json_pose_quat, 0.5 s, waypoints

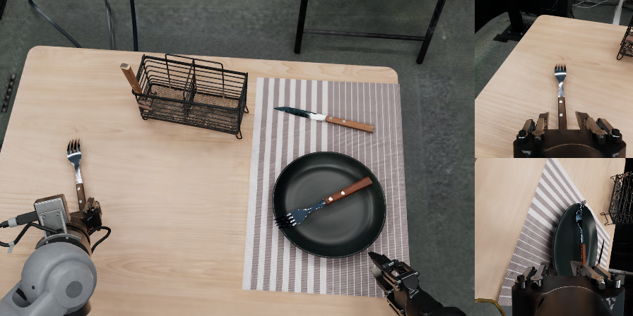R 381 -181 65, 67 39 -63, 56 28 78, 33. L 458 351 48, 64 22 -74, 32 -95 -1, 42. Camera 109 33 1030, 42 3 -90, 8 -100 0
{"right": {"position": [0.381, -0.181, 0.065], "rotation": [0.208, 0.466, 0.773, 0.377], "gripper": 0.033}, "left": {"position": [0.458, 0.351, 0.048], "rotation": [0.062, -0.920, -0.151, -0.357], "gripper": 0.042}}

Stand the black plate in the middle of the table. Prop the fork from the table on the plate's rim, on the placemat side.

{"right": {"position": [0.381, -0.180, 0.062], "rotation": [0.213, 0.451, 0.785, 0.368]}, "left": {"position": [0.457, 0.351, 0.047], "rotation": [0.061, -0.920, -0.153, -0.356]}}
